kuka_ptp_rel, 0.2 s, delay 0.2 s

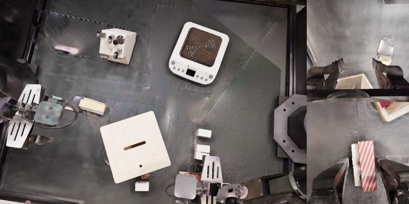R joints 39 10 39 -36 25 67, -194 -138 15, -2 43 -90, 100 5 0, 43. L joints -25 -29 57 -1 45 -26, -95 255 95, -13 -25 -96, 99 -1 -13, 63. Camera -124 -27 705, 21 4 -98, 13 -99 -1

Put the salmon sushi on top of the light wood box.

R: PTP_REL {A1 -0.02, A2 0.00, A3 0.02, A4 -0.13, A5 -0.05, A6 0.06}
R: GRIP(0.0)
